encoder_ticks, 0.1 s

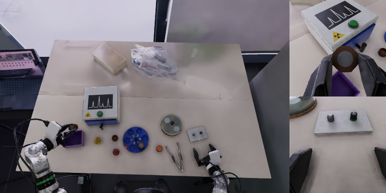R joints 15 -27 -22 -5 24 15 38, 269 -275 10, 89 26 -37, 26 -96 -5, 81. L joints -15 73 27 19 -30 34 -72, 315 338 165, 73 -48 -49, -54 -84 1, 31. Camera 78 15 985, 43 0 -90, 2 -100 0
2217,1739,1803,1988,2326,2221,2483,81,1880,2874,2350,2267,1705,2436,1226,31

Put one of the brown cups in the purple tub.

2217,1739,1803,1988,2326,2221,2483,81,1832,2897,2263,2359,1760,2393,1199,0
